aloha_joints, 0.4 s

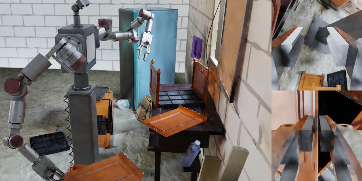R joints 44 -74 -68 -38 145 51 -67, 22 -639 -110, 56 15 -82, -67 -50 -55, 8. L joints 6 32 -39 -89 -118 100 4, 343 327 351, -15 -53 -83, -84 -37 39, 33. Camera 510 -1777 851, -10 93 -34, 99 10 0
[0.113, 0.563, -0.686, -1.558, -2.052, 1.749, 0.064, 0.40, 0.762, -1.285, -1.189, -0.659, 2.527, 0.895, -1.175, 0.09]

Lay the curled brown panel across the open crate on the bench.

[0.113, 0.563, -0.686, -1.558, -2.052, 1.749, 0.064, 0.41, 0.788, -1.292, -1.176, -0.615, 2.516, 0.914, -1.199, 0.00]
